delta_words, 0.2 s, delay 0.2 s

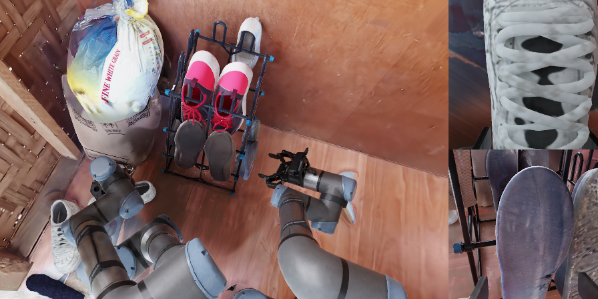R 259 1045 420, -77 48 43, 47 -3 88, 88. L -219 1184 336, 15 99 4, -34 1 94, 87. Camera 1227, 10 91 41, 99 -11 0

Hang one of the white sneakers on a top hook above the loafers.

R right 0 L left 3 down 2 near 1 tipleft 1 open 1
